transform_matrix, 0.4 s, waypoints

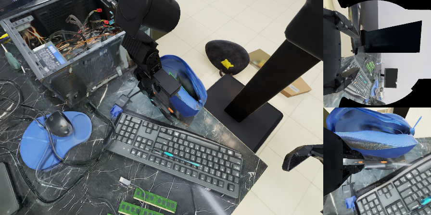R 404 -279 29, -17 -1 -99, 99 -1 -17, 20. L 370 217 139, 95 -15 -28, -15 -99 3, 108. Camera 606 -18 565, -31 -32 -90, -75 66 2
right matrix: 0.010 0.986 -0.169 0.404 1.000 -0.011 -0.005 -0.279 -0.007 -0.169 -0.986 0.029; gripper: 0.020
left matrix: 0.280 -0.146 0.949 0.370 -0.016 -0.989 -0.148 0.217 0.960 0.026 -0.279 0.139; gripper: 0.108

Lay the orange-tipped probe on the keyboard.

right matrix: 0.009 0.986 -0.169 0.398 1.000 -0.010 -0.005 -0.277 -0.006 -0.169 -0.986 0.014; gripper: 0.000
